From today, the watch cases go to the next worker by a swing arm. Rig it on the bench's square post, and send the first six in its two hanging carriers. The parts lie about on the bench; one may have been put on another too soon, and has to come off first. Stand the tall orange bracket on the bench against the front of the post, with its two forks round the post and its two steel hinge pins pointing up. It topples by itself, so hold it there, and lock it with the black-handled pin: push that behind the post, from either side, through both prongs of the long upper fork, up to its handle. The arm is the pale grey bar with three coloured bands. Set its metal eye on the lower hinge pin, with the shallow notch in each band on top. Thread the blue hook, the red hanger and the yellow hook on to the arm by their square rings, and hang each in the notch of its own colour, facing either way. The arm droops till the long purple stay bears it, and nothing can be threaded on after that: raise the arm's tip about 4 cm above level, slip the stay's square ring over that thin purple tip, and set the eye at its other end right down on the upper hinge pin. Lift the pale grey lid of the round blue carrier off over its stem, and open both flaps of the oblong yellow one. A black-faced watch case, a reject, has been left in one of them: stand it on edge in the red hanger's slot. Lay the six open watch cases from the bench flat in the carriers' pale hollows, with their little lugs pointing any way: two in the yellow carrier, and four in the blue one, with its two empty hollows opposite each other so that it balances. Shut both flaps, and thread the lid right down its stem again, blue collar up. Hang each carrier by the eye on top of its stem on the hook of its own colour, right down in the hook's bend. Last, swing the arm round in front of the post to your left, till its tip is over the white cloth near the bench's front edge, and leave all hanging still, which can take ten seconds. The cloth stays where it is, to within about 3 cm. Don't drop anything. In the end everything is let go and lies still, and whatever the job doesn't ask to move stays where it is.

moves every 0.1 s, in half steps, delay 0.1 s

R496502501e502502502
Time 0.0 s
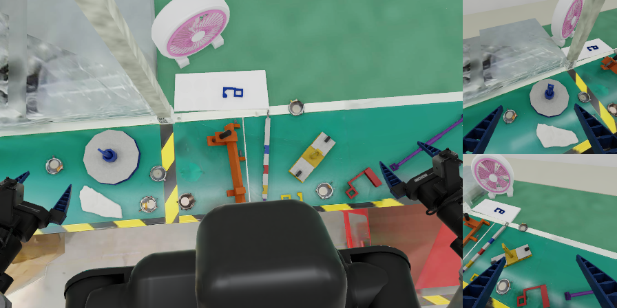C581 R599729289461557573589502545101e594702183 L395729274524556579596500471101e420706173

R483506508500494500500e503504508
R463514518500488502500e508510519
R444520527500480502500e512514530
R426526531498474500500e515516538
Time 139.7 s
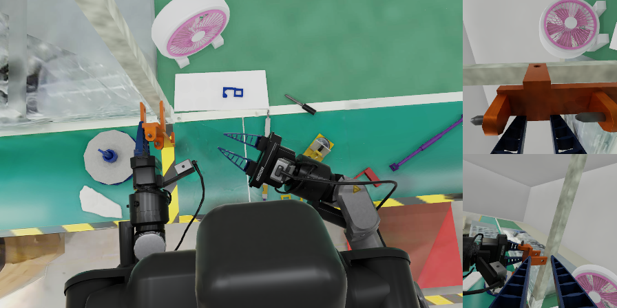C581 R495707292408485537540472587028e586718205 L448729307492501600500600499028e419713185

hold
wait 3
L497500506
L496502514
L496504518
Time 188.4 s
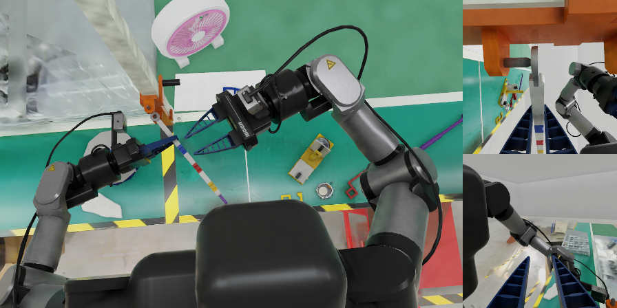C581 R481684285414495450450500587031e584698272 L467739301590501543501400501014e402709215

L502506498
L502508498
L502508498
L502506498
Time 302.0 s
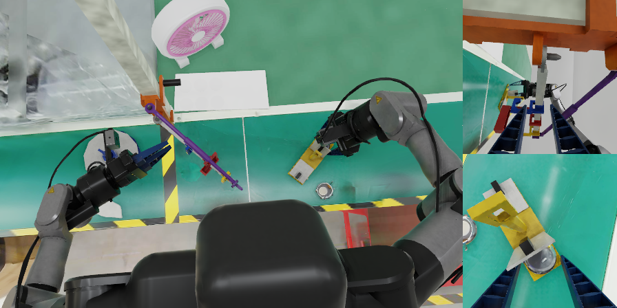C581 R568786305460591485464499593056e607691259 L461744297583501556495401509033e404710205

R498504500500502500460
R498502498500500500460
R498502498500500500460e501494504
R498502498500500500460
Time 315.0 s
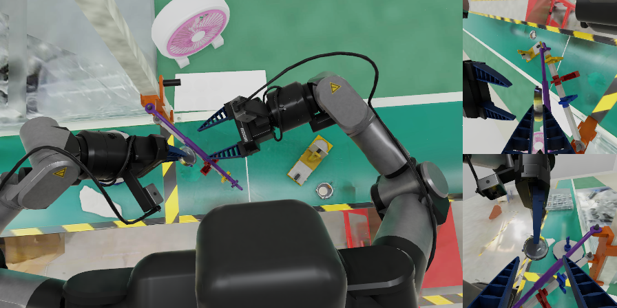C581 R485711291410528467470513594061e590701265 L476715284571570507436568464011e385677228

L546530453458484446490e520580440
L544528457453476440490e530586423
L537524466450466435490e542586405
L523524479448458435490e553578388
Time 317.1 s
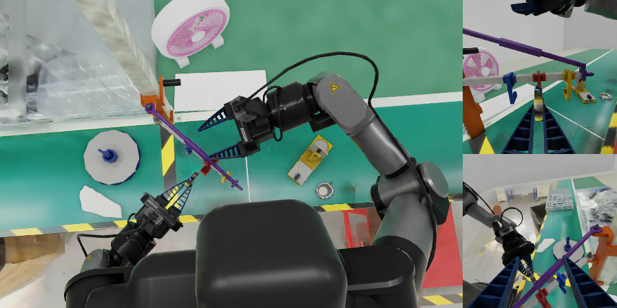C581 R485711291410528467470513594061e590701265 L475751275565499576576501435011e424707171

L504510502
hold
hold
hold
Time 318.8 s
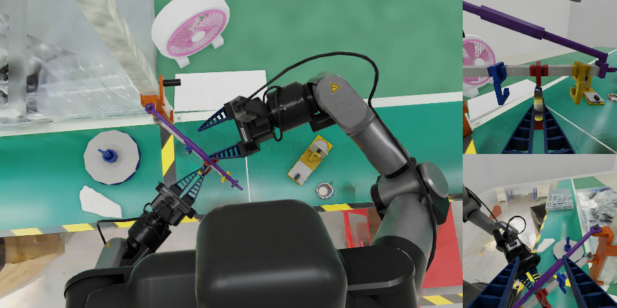C581 R485711291410528467470513594061e590701265 L482756282563502577577498437011e428713176

L505504505
L505504505
L506506503
L506506503
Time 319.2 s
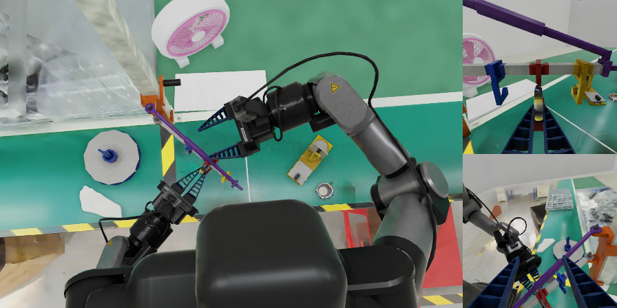C581 R485711291410528467470513594061e590701265 L483757283563502577577498437011e429714177

L506506503
L505506505
L505506505
L506508503
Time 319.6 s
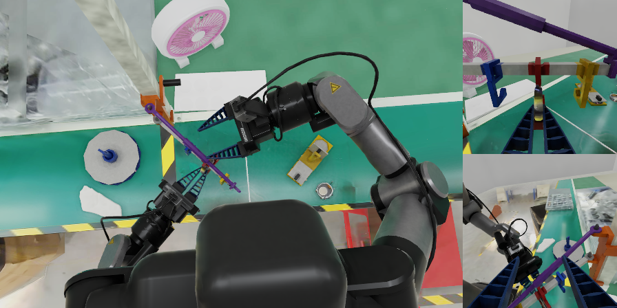C581 R485711291410528467470513594061e590701265 L483758284563501577577498437011e430715179

L504508502
L504508502
L504506501
L502504500
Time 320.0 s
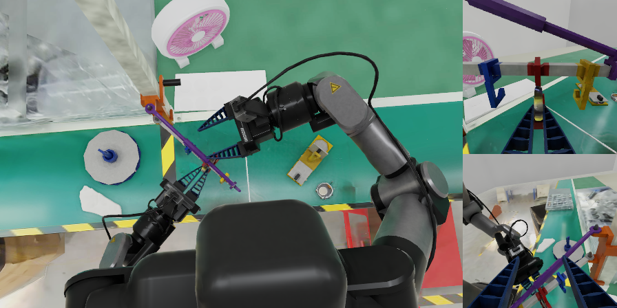C581 R485711291410528467470513594061e590701265 L484759285563501577577498437011e430715179

L502502498500500500516
L502502498500500500516
L500502498500500500512
hold
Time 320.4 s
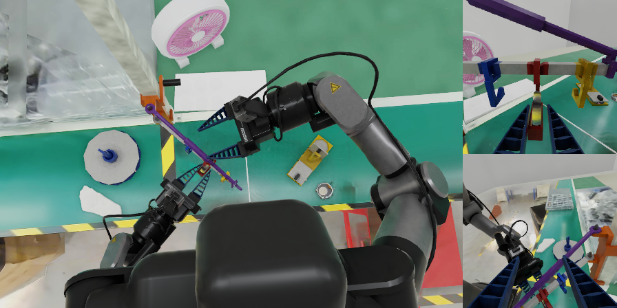C581 R485711291410528467470513594061e590701265 L484759285563501577577498437025e430716180

hold
hold
hold
hold
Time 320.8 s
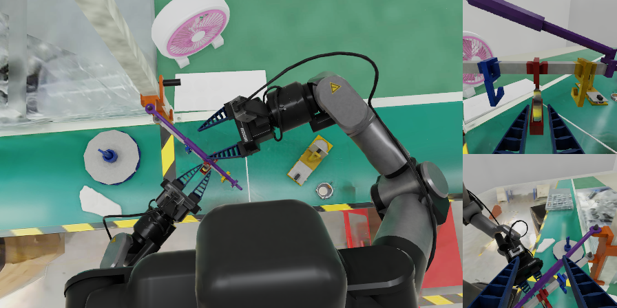C581 R485711291410528467470513594061e590701265 L484759285563501577577499437025e430715179

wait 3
L488500484e495492489
L463500455e490476470
L454500448e486472466
L473502472e492484481
L493500493
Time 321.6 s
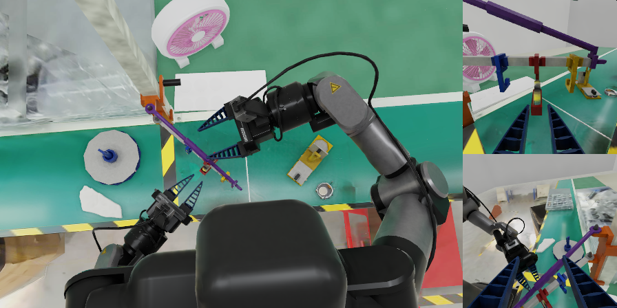C581 R485711291410528467470513594061e590701265 L478759278563501577577498437025e429712175

hold
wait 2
R514516504504502497500e509500493
R549558510513506490500e532502474
R599608511525508477500e557500447
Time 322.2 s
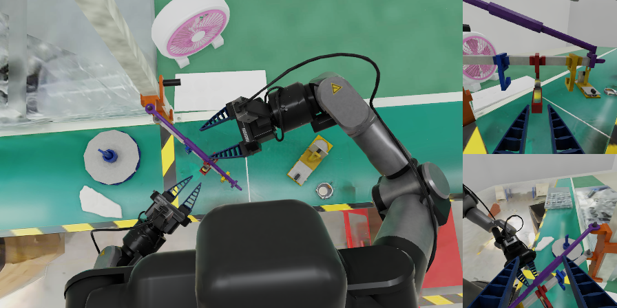C581 R488714292410531469471510595061e593701263 L478759277563501577577498437025e429712175

R647646501531506466500e576494423
R682662481532500456500e586480408
R705662458531492449500e585466404
R710640436525484449500e576454407
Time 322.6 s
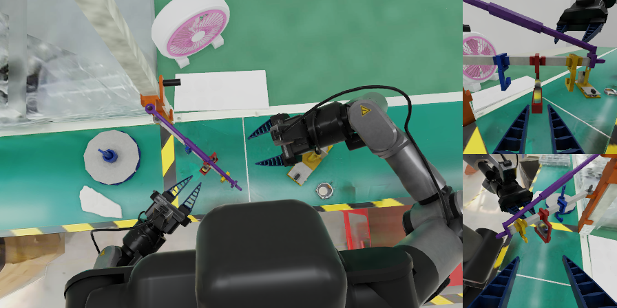C581 R519744291422560481472494596061e607698249 L478759277563501577577498437025e429712175

R693608426518480452500e560450421
R654572431511480461500e544454441
R593538451503486476500e525470465
R535514478501494490500e508488487
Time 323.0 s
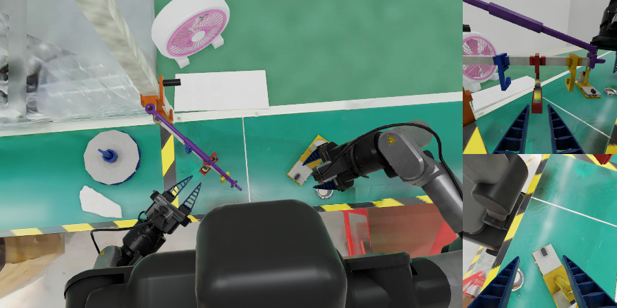C581 R555764278447583481457493590061e618690235 L478759277563501577577498437025e429712175

R504502497
hold
hold
hold
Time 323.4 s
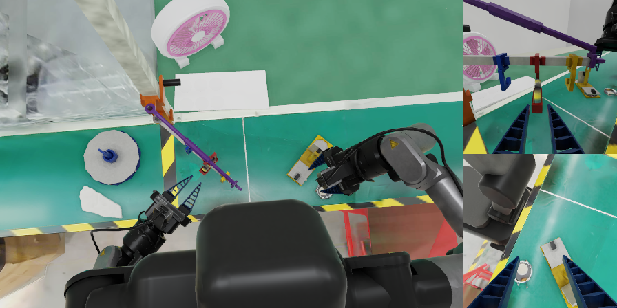C581 R557765277449584481455494589061e619688233 L478759277563501577577498437025e429712175

R527524497501494492500e503490508
R586568487503482476500e509470521
R611576480502480470500e511466522
R566540486498490482500e506482513
R514508498
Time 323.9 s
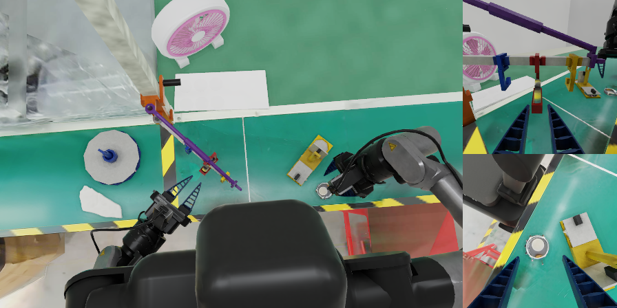C581 R573777274465591477445500584061e621684236 L478759277563501577577498437025e429712175

hold
hold
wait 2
R497512496500500500505
R493522493500500500505
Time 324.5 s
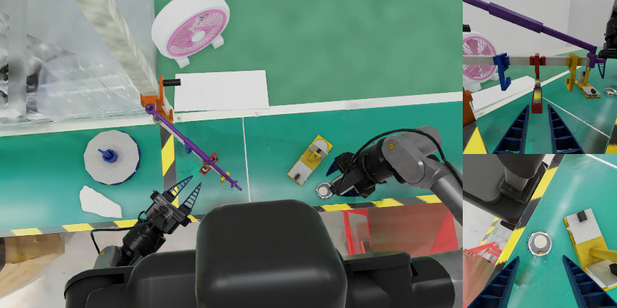C581 R573777274465591477445500583063e621684236 L478759277563501577577498437025e429712175

R487528490
R487528492
R489520495
R489518495
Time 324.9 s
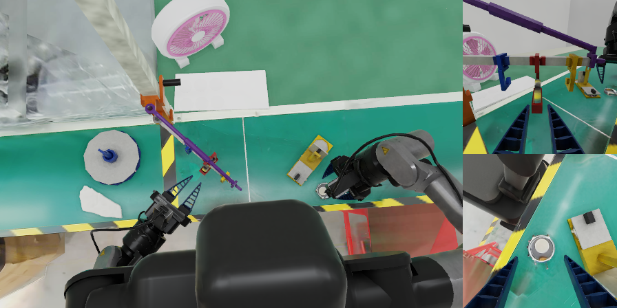C581 R571782273465591477445500584066e619687236 L478759277563501577577498437025e429712175

R489524495e495506507
R487528492e493510509
R489526493
R490518497
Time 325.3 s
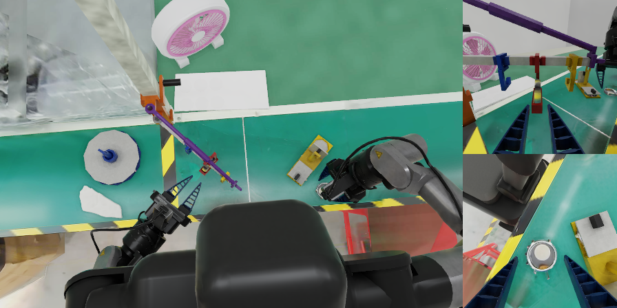C581 R569786272465591477445500583066e618688237 L478759277563501577577498437025e429712175

R494508499500498502460
R498502502500498502460
R496500499500500500460
R496500499500500500460
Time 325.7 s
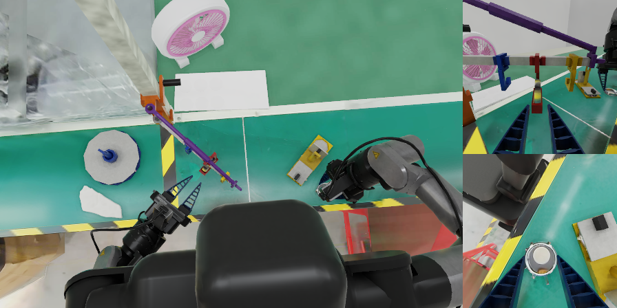C581 R569788271465591477444500583044e618690237 L478759277563501577577498437025e429712175

R496500499500500502460
R498500500500500502460
R498476500
R498450500
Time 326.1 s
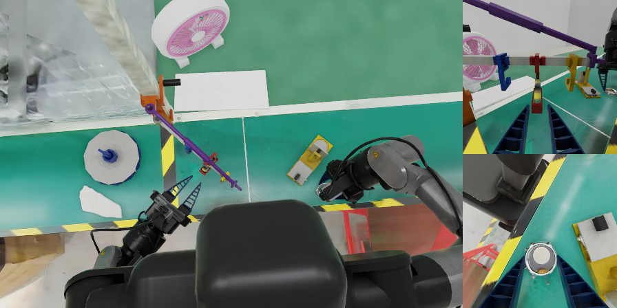C581 R568787271465591477444500583044e618689237 L478759277563501577577498437025e429712175

R500438502
R500440500
R500466500
R502490500
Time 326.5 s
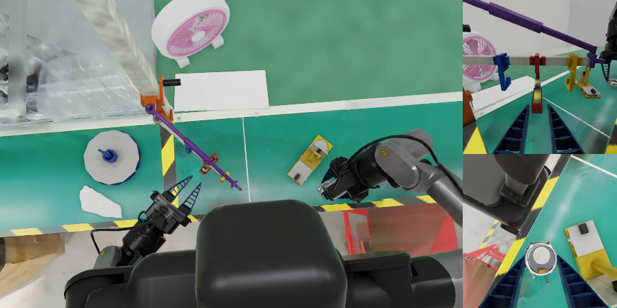C581 R568776272465591477445500583044e621682237 L478759277563501577577498437025e429712175

hold
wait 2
R537498559515500490490e500490516
R607480673542498473490e498468546
R627462706546498468490e497462554
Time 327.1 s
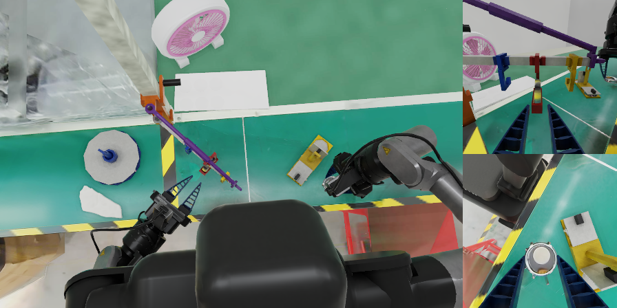C581 R578775286473596488443494582044e622680239 L478759277563501577577498437025e429712175

R570468618526500483490e498478532
R512490530506500497490
hold
hold
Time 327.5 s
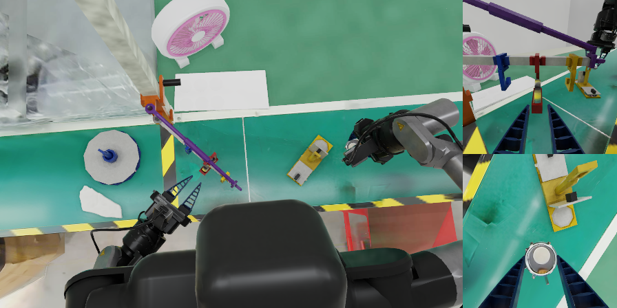C581 R587771301480598499442489581044e621676244 L478759277563501577577498437025e429712175

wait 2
R492510503498502502490e493510509
R470528512491502505490e476534531
R438544524483502508490e452554560
R413544533481498508490e433556580
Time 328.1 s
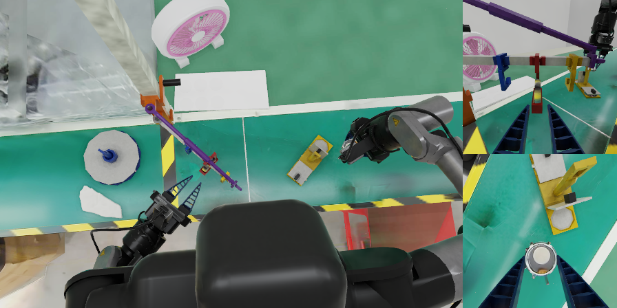C581 R584775302479598495444492582044e618680248 L478759277563501577577498437025e429712175

R411532533483494506490e429542580
R436516524488494502490e446524558
R472504513e474508527
R493500505
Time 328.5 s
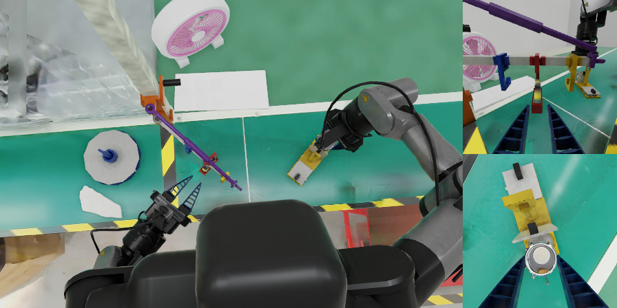C581 R570781307476596483442500581044e607688261 L478759277563501577577498437025e429712175

hold
hold
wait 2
R493510493
R487518488
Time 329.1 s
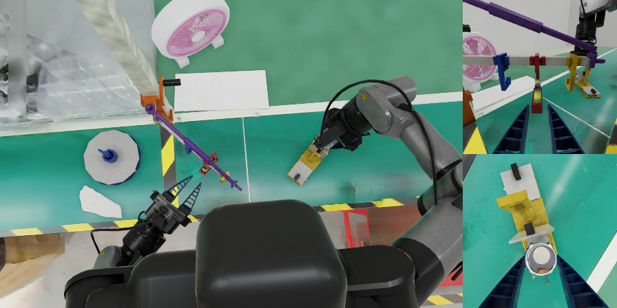C581 R569781307477596483442500581044e606688262 L478759277563501577577498437025e429712175

R486524482
R490520487
R493516491
R496512498e499494504
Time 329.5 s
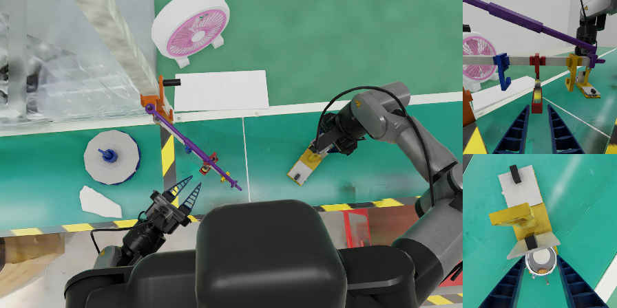C581 R567785305477596483442500581044e606690261 L478759277563501577577498437025e429712175

R495508495e503490504
R497500496
R496498498502500500514
R498500500502500500507
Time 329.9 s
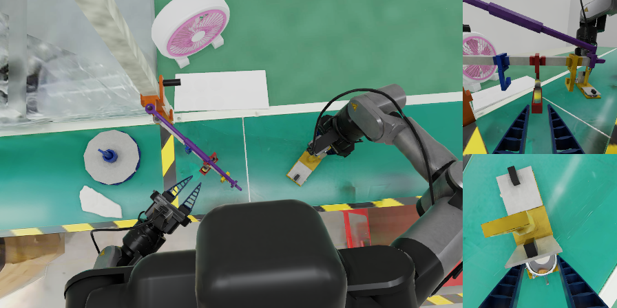C581 R566786304476596483442500581044e606689262 L478759277563501577577498437025e429712175

hold
hold
hold
hold
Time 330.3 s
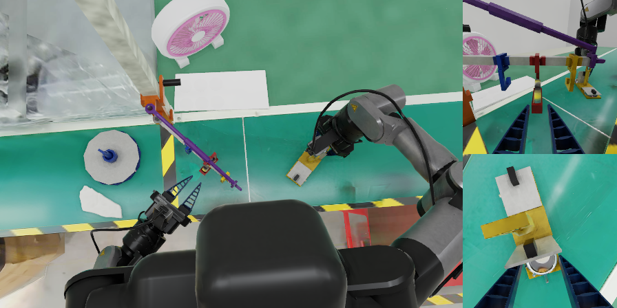C581 R566786303476596484442499581051e606689261 L478759277563501577577498437025e429712175

hold
R503500492
R504502486
R509502493
R512500502
R515500506
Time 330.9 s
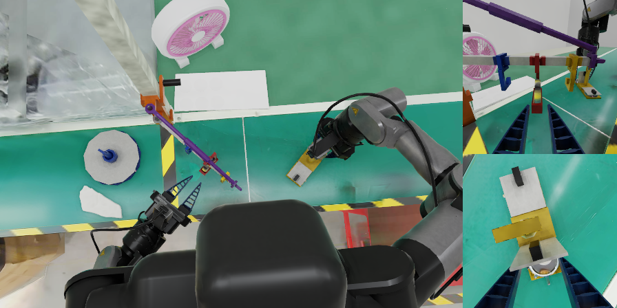C581 R567786302476596484442499581051e607689260 L478759277563501577577499437025e429712175

R515500508
R503498508
R487498506
R477498505
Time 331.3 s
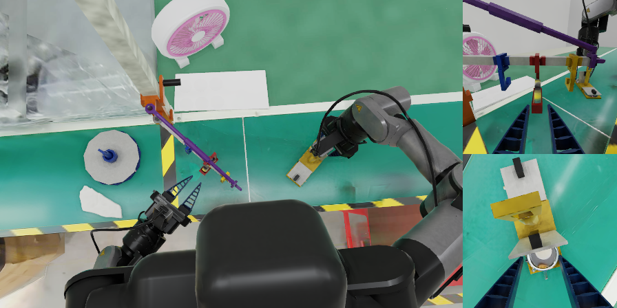C581 R568786303477596484442500581051e607689261 L478759277563501577577499437025e429712175

R477500505
R489500507
R501500508e495492511
R509500509e497490512
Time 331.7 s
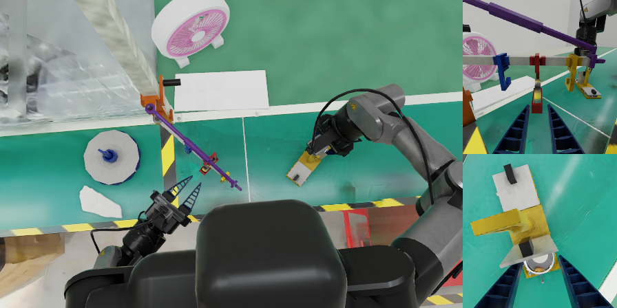C581 R565786304476596484442499581051e605689262 L478759277563501577577499437025e429712175

R514498514
R509498509
hold
R504456501
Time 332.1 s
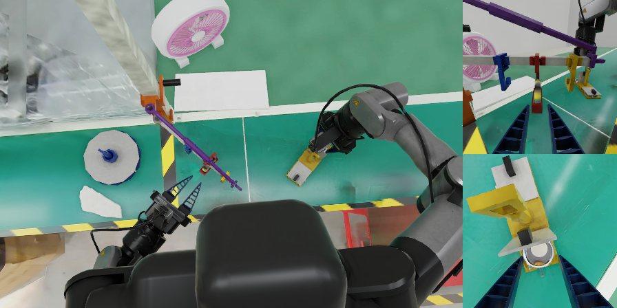C581 R567786306476596484442499581051e606686263 L478759277563501577577499437025e429712175

R508412499
R509434507
R503478504
hold
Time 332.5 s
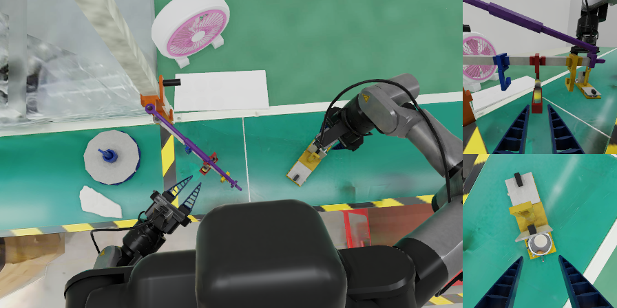C581 R569775306476596484442499581051e609682262 L478759277563501577577499437025e429712175

hold
hold
R494496499500496498500e499494504
R484486498505486495500e500476514
R472474494511474491500e501456520
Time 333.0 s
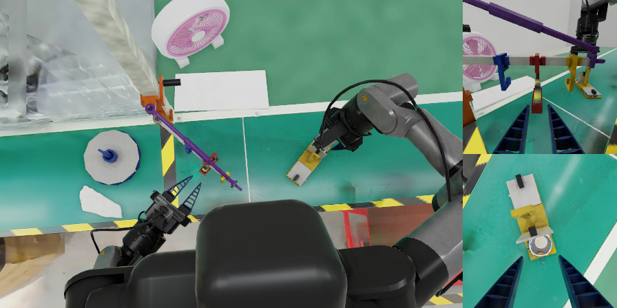C581 R568775305478596484440500580051e609680263 L478759277563501577577499437025e429712175

R472468484511468489500e503442523
R477470471509468491500e503440521
R488476468507474493500e502446512
R495484475503484494500e501464506
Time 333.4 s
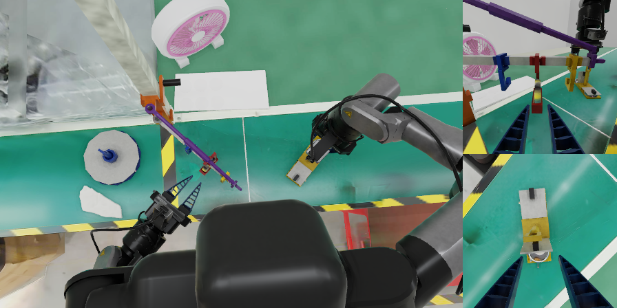C581 R562769301487598486425499566051e610670267 L478759277563501577577499437025e429712175

R499492492502494498500e499486504
hold
hold
hold
